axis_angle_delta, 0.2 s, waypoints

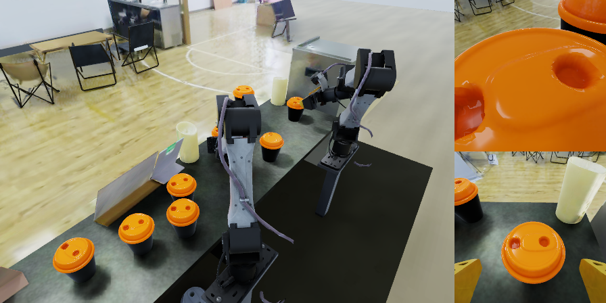R 230 -455 120, 89 4 -44, 5 -100 0, 93. L 375 -61 36, 66 -59 -46, -67 -74 -1, 77. Camera -196 606 663, 51 -61 -61, -77 -64 0

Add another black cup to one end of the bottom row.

right position: 0.0 0.0 0.0; rotation: -0.93 -0.37 0.09 0.1; gripper: 9.4
left position: -0.1 0.1 -0.1; rotation: 0.64 0.77 0.00 0.6; gripper: 7.6
